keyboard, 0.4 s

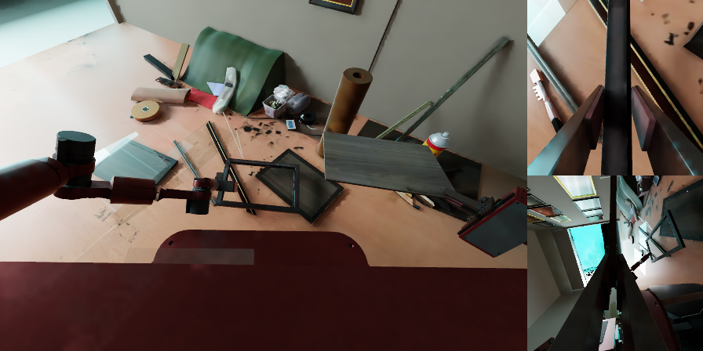R 453 450 250, -72 10 69, -3 98 -17, 5. L -173 832 508, 5 86 51, 100 0 -10, 25. Base. Camera 908, 1 83 56, 100 -1 0

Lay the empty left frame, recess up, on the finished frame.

R> x5 L> x25 B 0 -7 -2.2
